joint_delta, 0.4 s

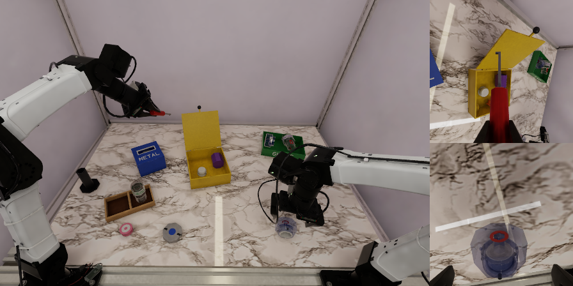R joints 47 82 53 -61 0 61, 154 -238 74, 0 0 -100, -25 -97 0, 93. L joints -19 106 113 -60 21 -48, 421 197 282, 43 -52 -74, 22 -73 65, 18. Camera -163 4 643, 76 -1 -65, 0 -100 2

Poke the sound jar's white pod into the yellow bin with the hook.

R502544433615501492501 L500500500500500500482
